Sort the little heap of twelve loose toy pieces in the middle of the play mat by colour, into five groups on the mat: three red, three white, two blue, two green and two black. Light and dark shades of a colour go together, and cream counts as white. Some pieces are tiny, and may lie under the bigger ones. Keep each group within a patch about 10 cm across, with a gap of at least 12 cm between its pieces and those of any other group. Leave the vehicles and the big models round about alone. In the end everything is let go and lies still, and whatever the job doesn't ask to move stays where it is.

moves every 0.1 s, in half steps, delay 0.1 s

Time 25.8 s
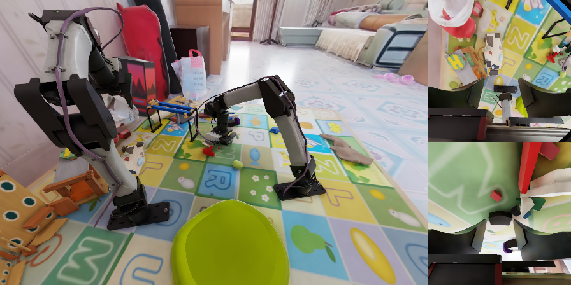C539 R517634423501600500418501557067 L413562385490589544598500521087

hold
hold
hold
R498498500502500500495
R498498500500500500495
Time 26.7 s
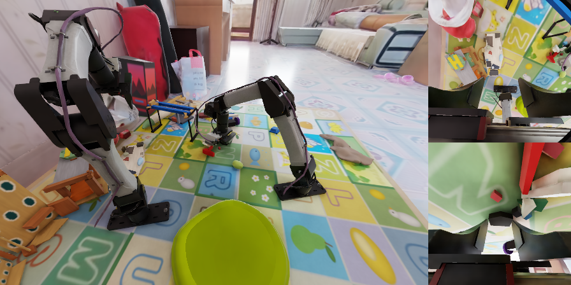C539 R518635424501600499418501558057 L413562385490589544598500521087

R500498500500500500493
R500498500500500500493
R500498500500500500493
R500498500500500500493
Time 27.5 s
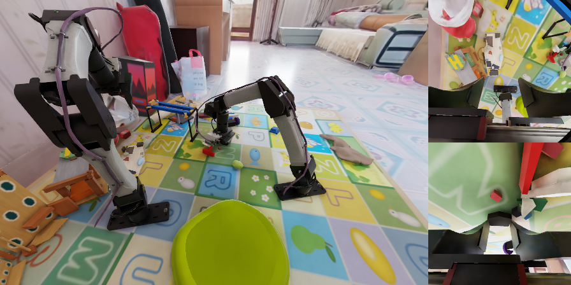C539 R517634424501600499418501558049 L413562385490589544598500521087

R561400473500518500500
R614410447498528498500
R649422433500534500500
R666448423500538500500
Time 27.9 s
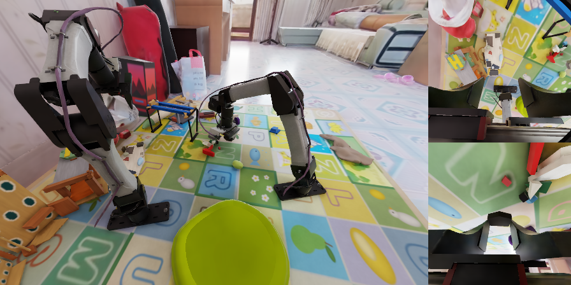C539 R526625421501600499422501562049 L413562385490589544598500521087

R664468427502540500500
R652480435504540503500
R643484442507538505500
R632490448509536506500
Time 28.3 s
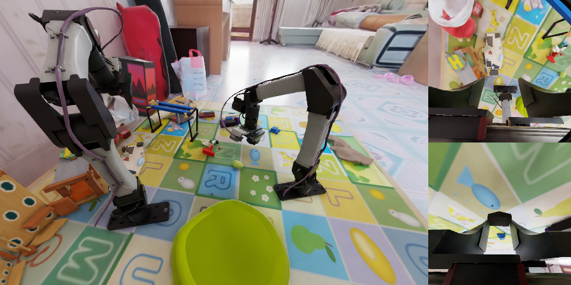C539 R555621408504600496435506576049 L413562385490589544598500521087

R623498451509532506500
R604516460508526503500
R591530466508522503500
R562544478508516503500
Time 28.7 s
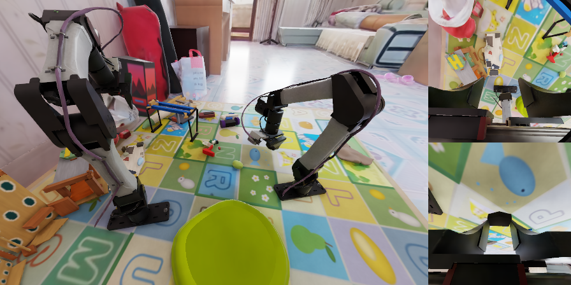C539 R576622399502600496452505587049 L413562385490589544598500521087

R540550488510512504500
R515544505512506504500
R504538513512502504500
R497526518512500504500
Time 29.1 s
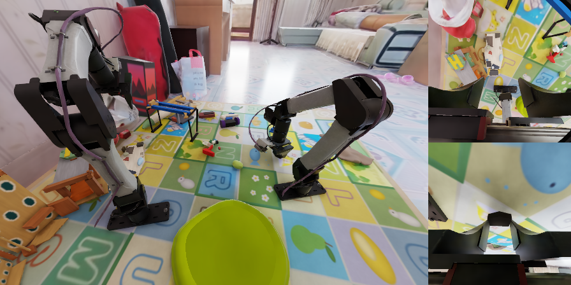C539 R583630395502600495458506591049 L413562385490589544598500521087

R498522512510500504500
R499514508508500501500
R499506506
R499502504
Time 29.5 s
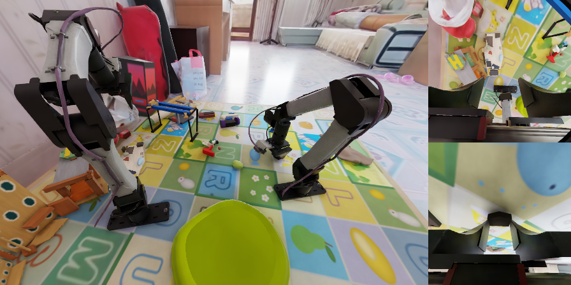C539 R583633396501600498458502591049 L413562385490589544598500521087

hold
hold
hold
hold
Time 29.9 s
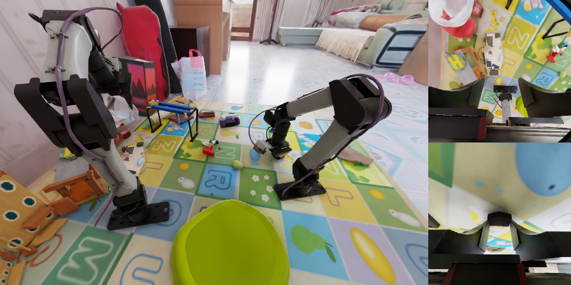C539 R583634396501600498458502591049 L413562385490589544598500521087

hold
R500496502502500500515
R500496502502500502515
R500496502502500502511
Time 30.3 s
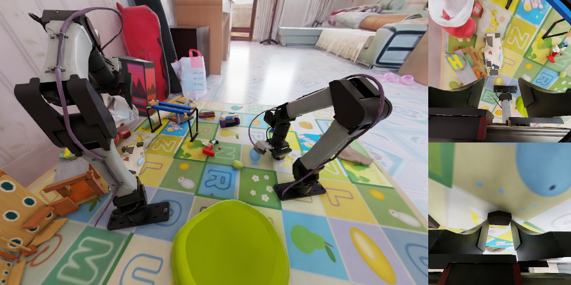C539 R583634396501600499458501591058 L413562385490589544598500521087

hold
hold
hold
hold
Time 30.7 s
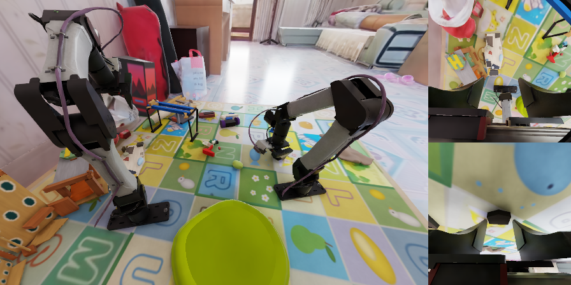C539 R583633397500600500458500591063 L413562385490589544598500521087

R500476500
R500452500498498500500
R473422506496490501500
R448400510494484501500
R405418513489478502495
R377446507484478501495
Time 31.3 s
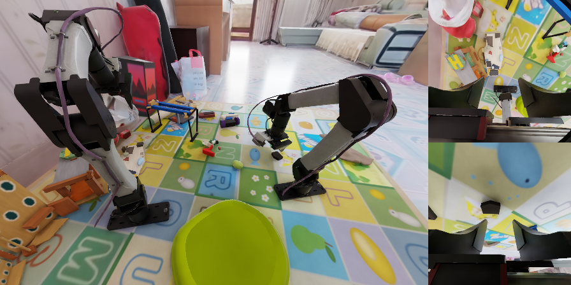C539 R577622402498600505452495588063 L413562385490589544598500521087

R364484504478482500493
R359500508478486500493
R354504515481488503493
R351502519483486503493
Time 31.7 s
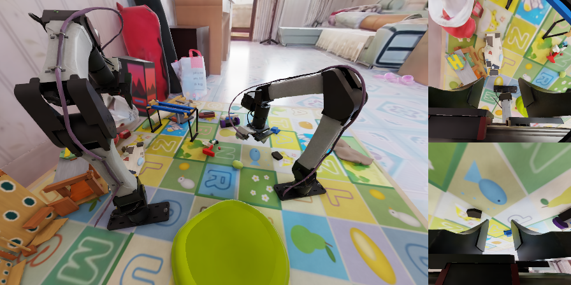C539 R554617407497600500438498578053 L413562385490589544598500521087

R351502519485486504493
R356504515483486503493
R369508511484486501493
R379512507482486499493
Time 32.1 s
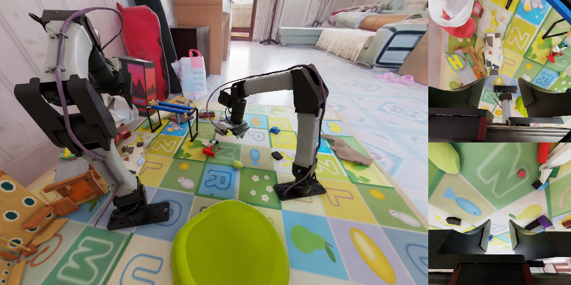C539 R529616414493600498429496571043 L413562385490589544598500521087

R399518500482488497493
R412524496482488497493
R431530489483490495493
R441534487483490495493
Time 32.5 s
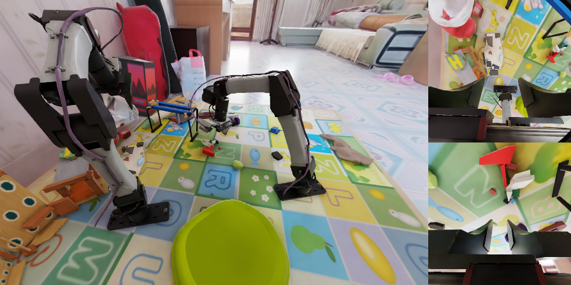C539 R511617420491599496425495565033 L413562385490589544598500521087

R458538483485490495495
R471542481485490495500
R483538477487492494500
R487534480488494496500
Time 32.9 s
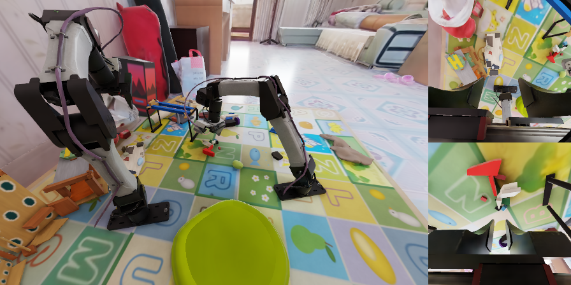C539 R504620421491599494422496563028 L413562385490589544598500521087

R489528478488496496500
R491524480488496496500
R491524480488498496500
R491524480490498496500
R491524480490498496500
R491524480490498496500
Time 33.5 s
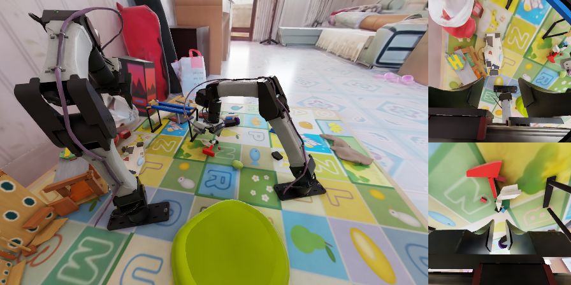C539 R504621420491599493422497562028 L413562385490589544598500521087

R493522483490498496500
R498512488492498497500
R501502494
R502496498
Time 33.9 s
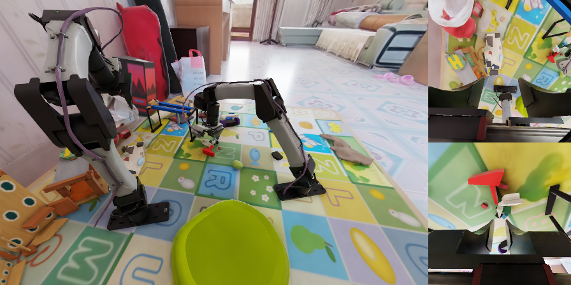C539 R503624418493599489421501561028 L413562385490589544598500521087

hold
hold
hold
hold
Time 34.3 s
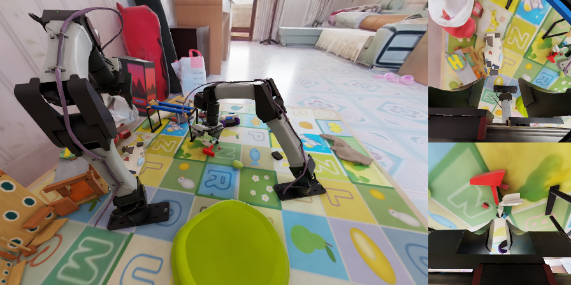C539 R503624418493599488421501561028 L413562385490589544598500521087

hold
R498510500502506500500
R496520497502510500500
R495528495502510500500
R495536495502510500500
R490532498502508502500
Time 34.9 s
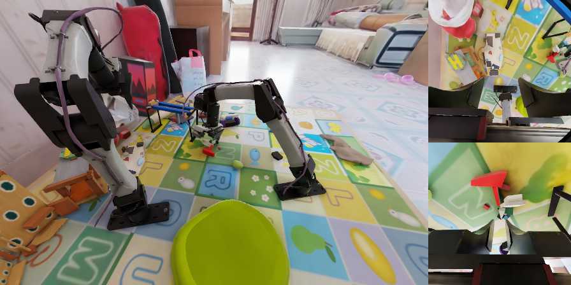C539 R504626417494599488422503562028 L413562385490589544598500521087

R489528502504506503500
R489522504503506505500
R491520503504506503500
R494518501502506502500
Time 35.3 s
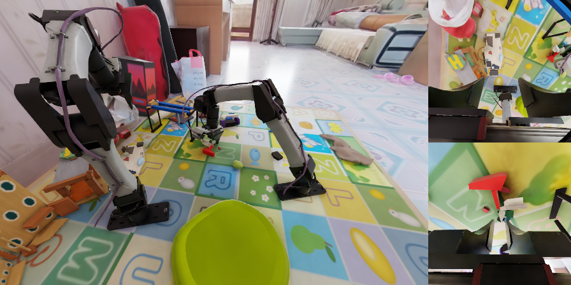C539 R503628417494599488422503562028 L413562385490589544598500521087

R494514501502506502500
R494514501502506502500
R494514501502506502500
R494512501
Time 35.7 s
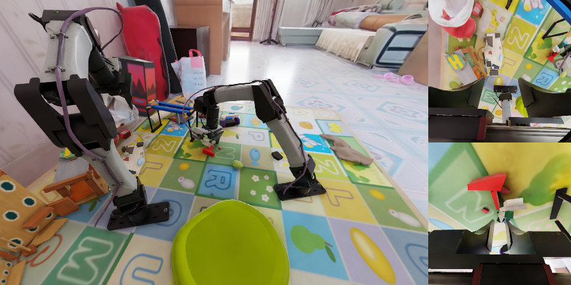C539 R503629417493599488423502563028 L413562385490589544598500521087

R494506501
R496504501
hold
R500502498500500498495
